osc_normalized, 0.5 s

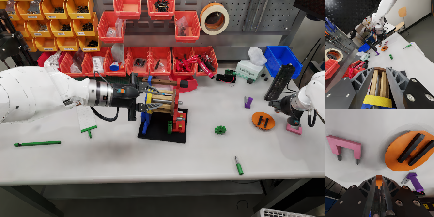R 692 -403 50, 50 -5 -87, 9 100 0, 14. L 527 96 223, 32 -87 -37, -81 -5 -59, 27. Camera 85 38 672, 67 7 -74, 10 -99 0

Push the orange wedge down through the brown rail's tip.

[0.000, 0.000, 0.000, 0.000, 0.000, 0.000, 1.00, -0.089, -0.238, 0.009, 0.181, -0.348, -0.265, 0.33]
